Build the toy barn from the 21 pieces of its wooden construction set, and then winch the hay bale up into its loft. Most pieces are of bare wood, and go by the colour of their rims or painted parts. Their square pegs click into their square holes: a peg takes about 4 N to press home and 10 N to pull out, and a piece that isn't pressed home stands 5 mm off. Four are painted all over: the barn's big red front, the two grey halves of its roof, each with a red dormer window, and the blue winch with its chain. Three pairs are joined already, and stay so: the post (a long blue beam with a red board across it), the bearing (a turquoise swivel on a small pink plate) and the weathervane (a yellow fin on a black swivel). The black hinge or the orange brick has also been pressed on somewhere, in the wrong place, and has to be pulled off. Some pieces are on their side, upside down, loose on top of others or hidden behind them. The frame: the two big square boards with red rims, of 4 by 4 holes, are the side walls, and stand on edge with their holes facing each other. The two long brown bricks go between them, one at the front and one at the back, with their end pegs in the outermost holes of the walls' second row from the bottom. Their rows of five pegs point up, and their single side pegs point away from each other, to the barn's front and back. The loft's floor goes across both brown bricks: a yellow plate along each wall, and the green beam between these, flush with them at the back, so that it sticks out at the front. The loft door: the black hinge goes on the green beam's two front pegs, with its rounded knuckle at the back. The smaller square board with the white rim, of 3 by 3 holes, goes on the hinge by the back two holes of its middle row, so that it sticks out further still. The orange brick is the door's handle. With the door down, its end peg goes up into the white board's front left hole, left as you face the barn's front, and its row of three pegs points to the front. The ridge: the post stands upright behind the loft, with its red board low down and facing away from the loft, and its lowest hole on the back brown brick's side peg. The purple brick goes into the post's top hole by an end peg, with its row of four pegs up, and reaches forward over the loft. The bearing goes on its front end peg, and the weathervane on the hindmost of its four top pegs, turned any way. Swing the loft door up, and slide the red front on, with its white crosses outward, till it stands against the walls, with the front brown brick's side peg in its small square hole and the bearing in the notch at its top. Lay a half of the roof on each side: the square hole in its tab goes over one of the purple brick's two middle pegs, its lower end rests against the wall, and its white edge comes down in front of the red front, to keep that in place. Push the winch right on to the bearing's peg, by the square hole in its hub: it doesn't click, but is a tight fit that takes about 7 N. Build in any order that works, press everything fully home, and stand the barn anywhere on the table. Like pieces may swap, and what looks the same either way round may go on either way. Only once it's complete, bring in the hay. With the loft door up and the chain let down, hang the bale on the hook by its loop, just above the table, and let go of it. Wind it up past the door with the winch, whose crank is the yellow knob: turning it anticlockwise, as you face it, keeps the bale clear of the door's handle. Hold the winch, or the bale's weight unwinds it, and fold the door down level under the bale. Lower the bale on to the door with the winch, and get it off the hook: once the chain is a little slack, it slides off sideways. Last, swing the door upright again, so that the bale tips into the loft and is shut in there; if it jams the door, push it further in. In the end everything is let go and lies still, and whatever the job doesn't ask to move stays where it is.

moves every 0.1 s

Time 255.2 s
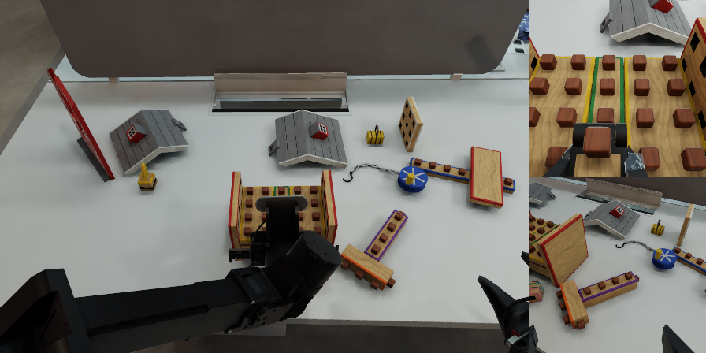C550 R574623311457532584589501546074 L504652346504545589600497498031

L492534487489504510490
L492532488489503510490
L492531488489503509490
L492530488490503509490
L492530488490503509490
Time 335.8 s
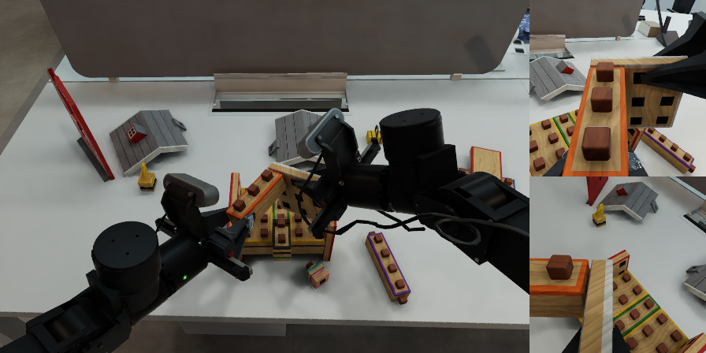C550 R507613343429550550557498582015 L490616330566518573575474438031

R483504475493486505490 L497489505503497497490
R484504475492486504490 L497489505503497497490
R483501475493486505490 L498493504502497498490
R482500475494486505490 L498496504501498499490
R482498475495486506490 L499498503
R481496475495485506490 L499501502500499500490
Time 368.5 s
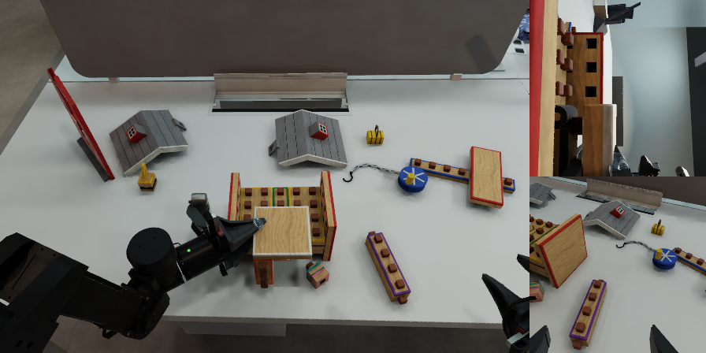C550 R574623311456532584589501546060 L496641342586497551497400500015

L500508500
L500508500
L500507499
L500507499
L500506499
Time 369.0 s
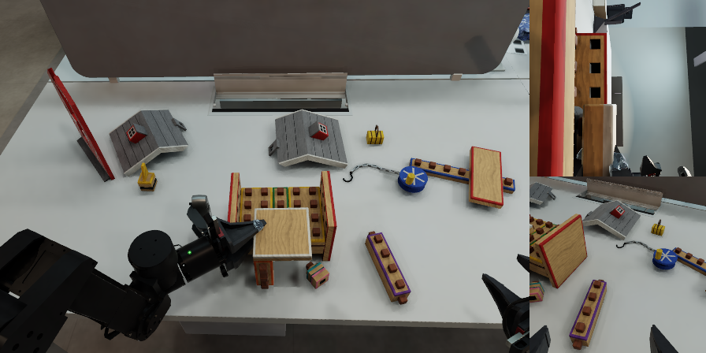C550 R574623311456532584589501546060 L496642342586496551497400499015

L500506499
L500506499
L500506499
L500506499
L500506499
L500506499
L500506499
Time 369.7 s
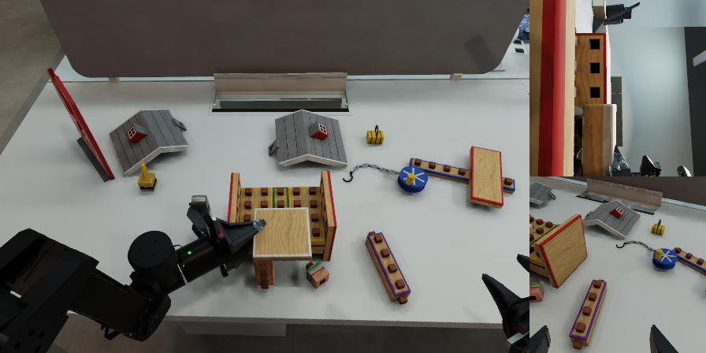C550 R574623311456532584589501546060 L496642342586496551496400498015

L500505500
L500505500
L500505499
L500505499
L500505500
L500505500
L500504500
L500504500
L500499500
L500494500
L500494499
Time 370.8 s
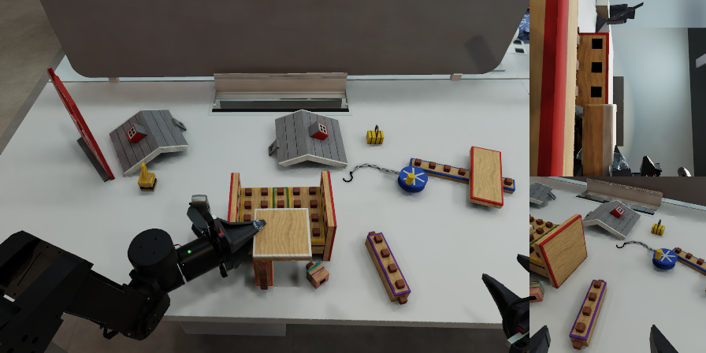C550 R574623311456532584589501546060 L496642342586499551498400501015

L500494498
L500495499
L500495500504500498490
L500496500504500498490
L500497500503500498490
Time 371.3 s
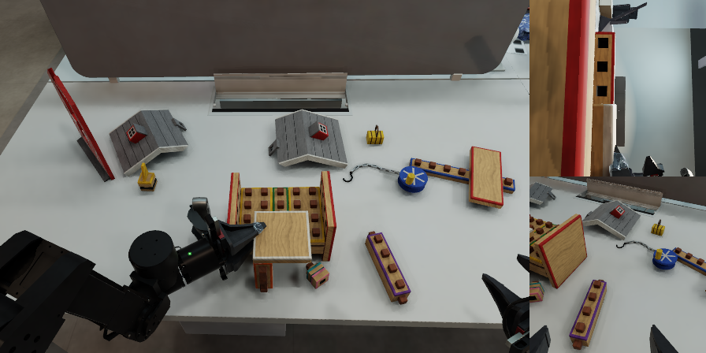C550 R574623311456532584589501546060 L496644342586499551498400501015

L500498500
L500499500
hold
hold
hold
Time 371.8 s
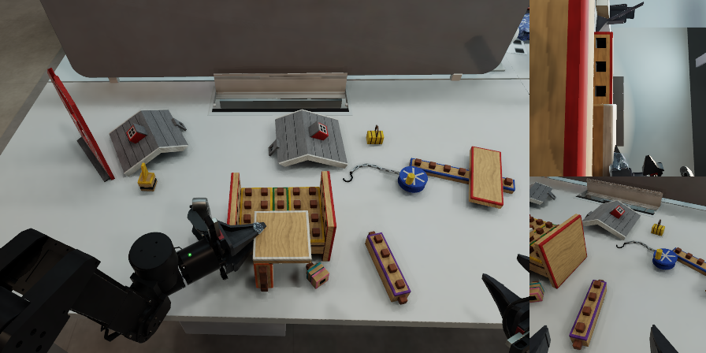C550 R574623311456532584589501546060 L496644342586498551497400500015

hold
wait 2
L500499500500500500514
L500499500500500500512
L500498500501500500509
L500493501503500499500
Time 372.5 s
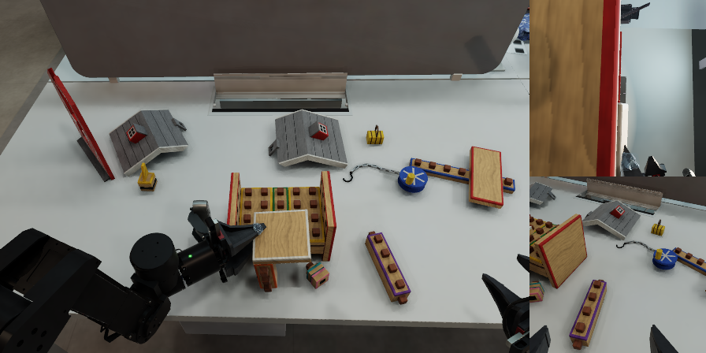C550 R574623311456532584589501546060 L496645341586500551498400503026

L500493501503500499500
L500493501503500499500
L494494497
L489496494
L488497493
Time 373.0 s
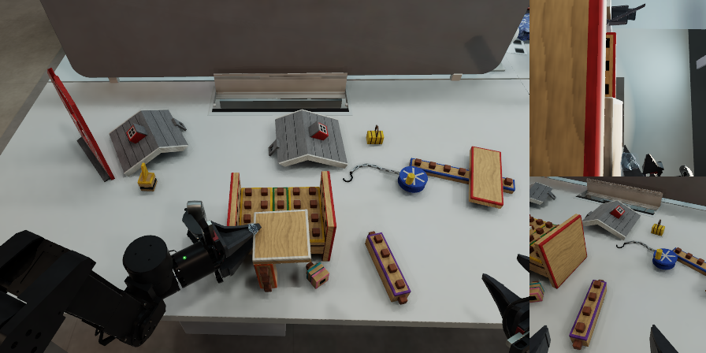C550 R574623311456532584589501546060 L493644340586498552497400501026

L493498495
L494498495
L494498495
L493498495
L493498495
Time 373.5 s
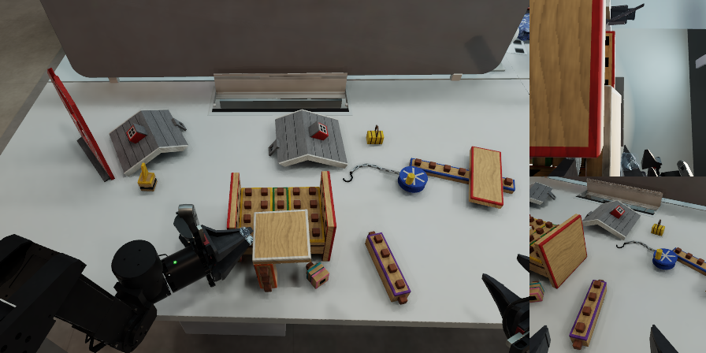C550 R574623311456532584589501546060 L490644338586498552497400501026

L493499495
L494498496
L496498497
L499498498
hold
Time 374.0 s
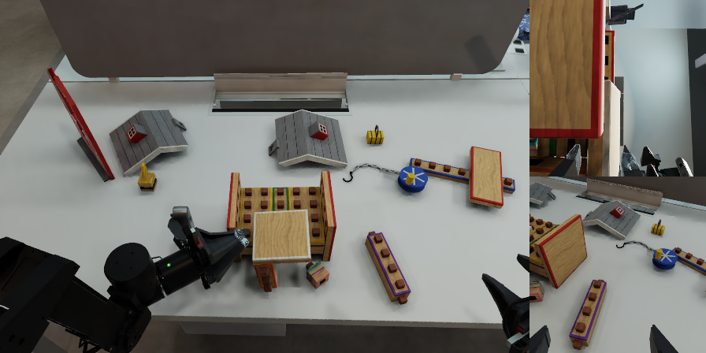C550 R574623311456532584589501546060 L488644337586498552497400501026

hold
L500490493499500504474
L500481487498499507474
L504484496496497514488
L509495506493497520500
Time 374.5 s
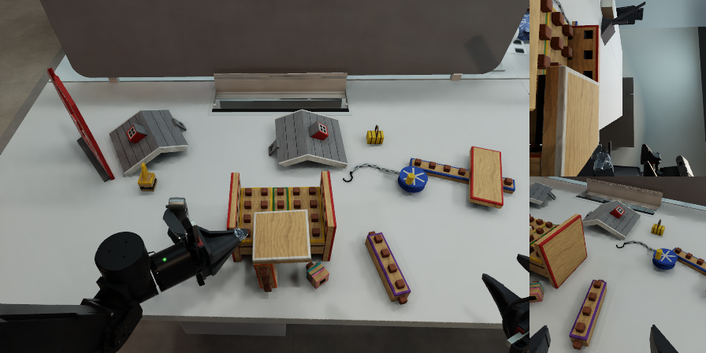C550 R574623311456532584589501546060 L489635335585506553507400500000

L512501517493498523500
L514504522493499523500
L513502517493500523500
L511499512494501523500
L508499504495503523500
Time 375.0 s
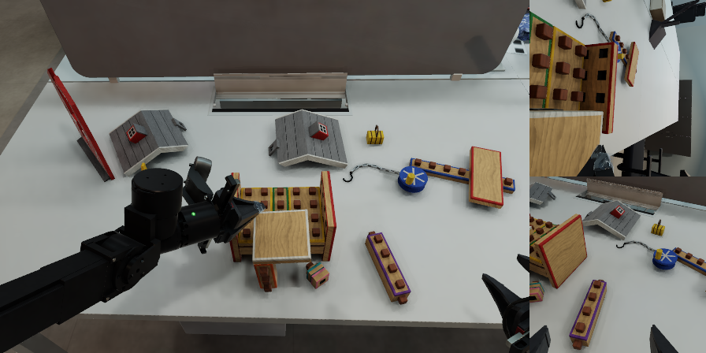C550 R574623311456532584589501546060 L497631344577537551540408505000

L505499500495504523500
L503501496495506523500
L502503495495506523500
L501507493495507523500
L500509492496508522500
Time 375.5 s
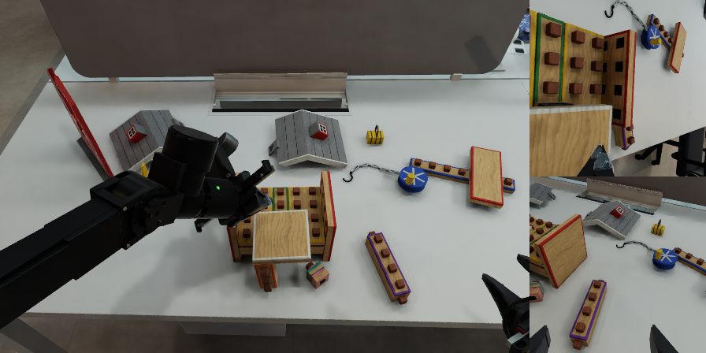C550 R574623311456532584589501546060 L500629344565563542568427503000

L498508490496509521500
L497507489496509521500
L495505487496510521500
L493505485495511520500
L493504486495511520500
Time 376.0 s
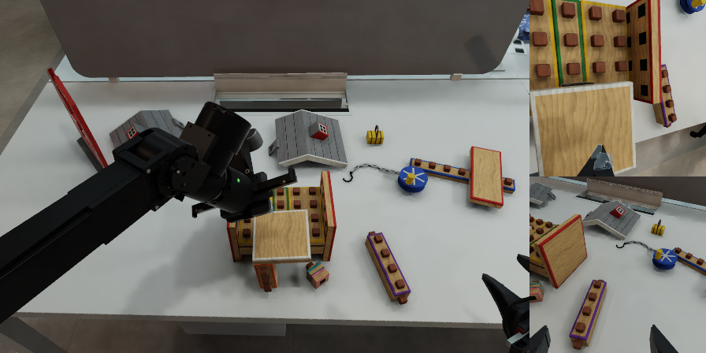C550 R574623311456532584589501546060 L500630339549582530587450493000

L493504486495512520500
L500511495495513520500
L505516503495512518500
L503515503496508513500
L499513500497504508500
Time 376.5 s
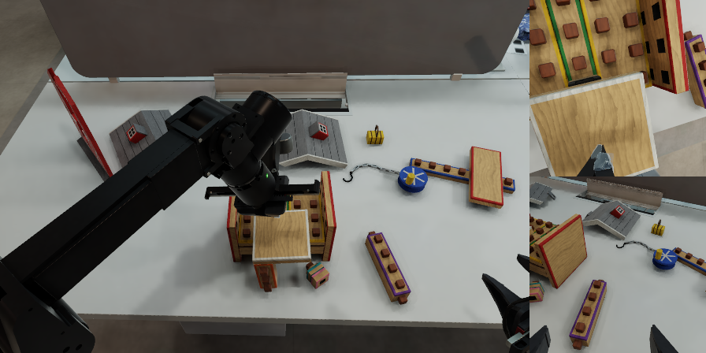C550 R574623311456532584589501546060 L502634339533592519593471479000

L500511500498502505500
L501512501498502505500
L500511501498502504500
L500509500498502503500
L500507500499501503500
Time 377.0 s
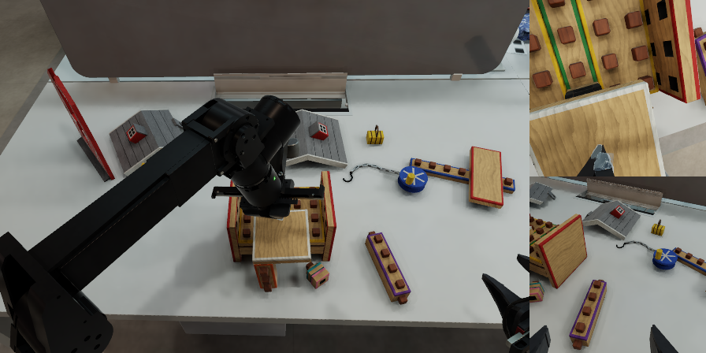C550 R574623311456532584589501546060 L504639341530594517594474477000

L500508500499501503500
L500508501499501503500
L499506501499501503500
L498503499
L497501498
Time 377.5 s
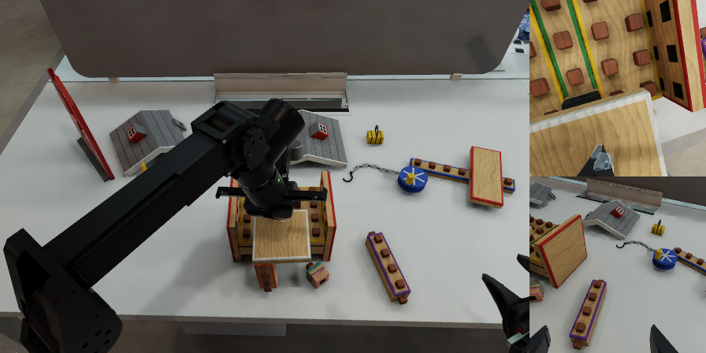C550 R574623311456532584589501546060 L504641342529594517594476475000

L497501497
L497502497
L497502497
L498501498
hold
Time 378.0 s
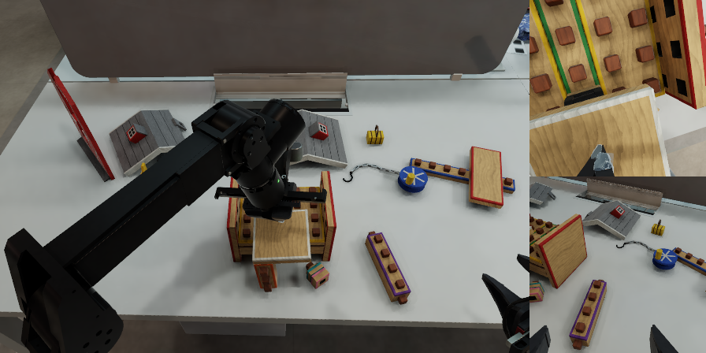C550 R574623311456532584589501546060 L504641341528595516594477475000

hold
hold
L500505501
L501510501
L501513501
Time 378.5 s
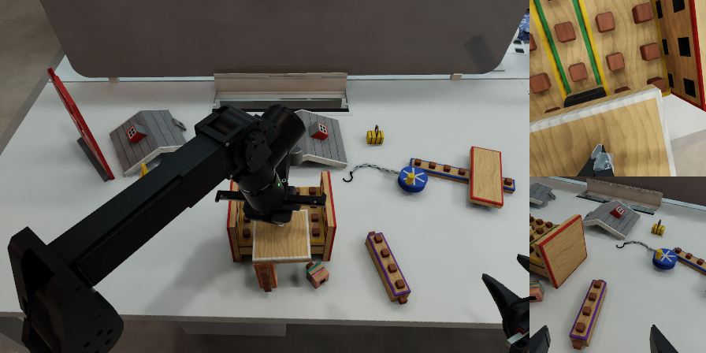C550 R574623311456532584589501546060 L504644341527595515594477475000

L501512501
L499512499499500501500
L498515498497500503500
L497515497496500504500
L496517496495500504500
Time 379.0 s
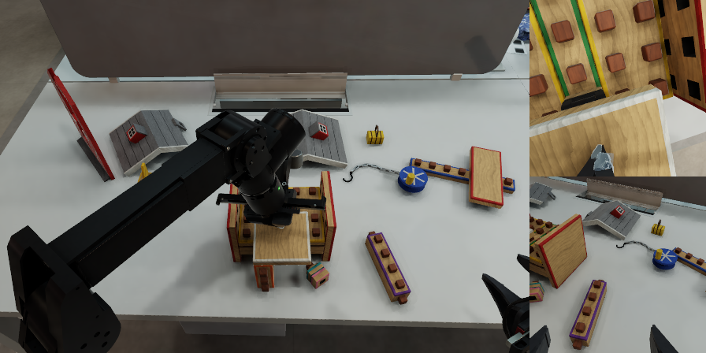C550 R574623311456532584589501546060 L504645341527595515594477475000

L495517495495500505500
L493518493495500505500
L492519493494499505500
L492520492494499506500
L491521491493500507500
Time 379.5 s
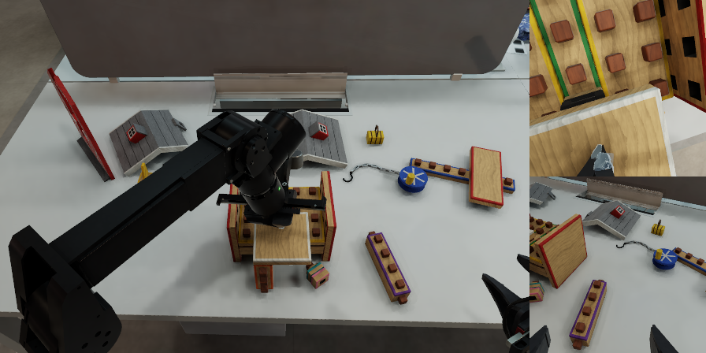C550 R574623311456532584589501546060 L504645341527595515594477475000

L491521491493500507500
L491521491494500506500
L491521491494499506500
L491521492494499506500
L491521492493500507500
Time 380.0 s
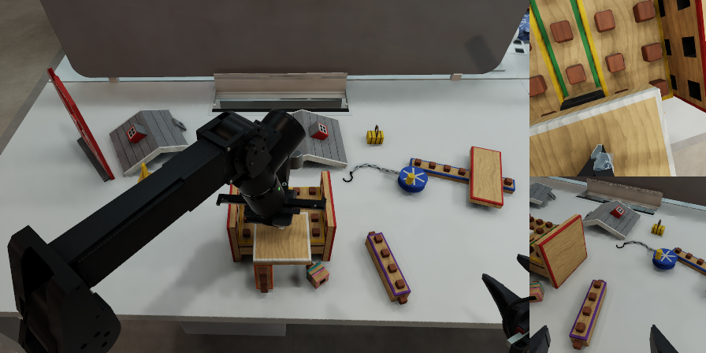C550 R574623311456532584589501546060 L504645341527595515594477475000

L491521491493500507500
L491521491494499506500
L491521491494499506500
L491521492493500507500
L491524491493500507500
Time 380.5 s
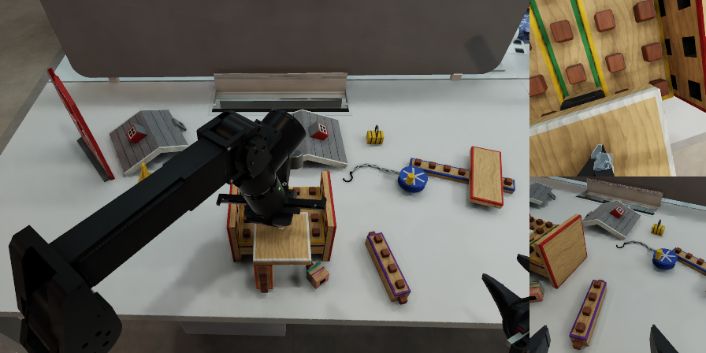C550 R574623311456532584589501546060 L504645341527595515594477475000

L491527491494499506500
L491527492494499506500
L491526492493500507500
L491526491493500507500
L491526491493499507500
